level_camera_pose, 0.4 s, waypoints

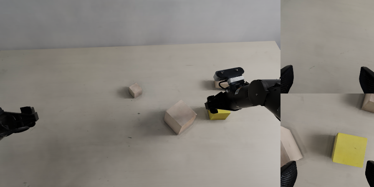R 272 586 329, -8 92 38, 98 0 22, 87. L -354 508 247, -16 72 68, 97 0 24, 86. Camera 726, 0 85 53, 100 0 0
R568646332492592538598500522087 L411627312484572568597500524086

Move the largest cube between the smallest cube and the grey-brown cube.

R541649326475592531579500561099 L411627312483571568597500524086
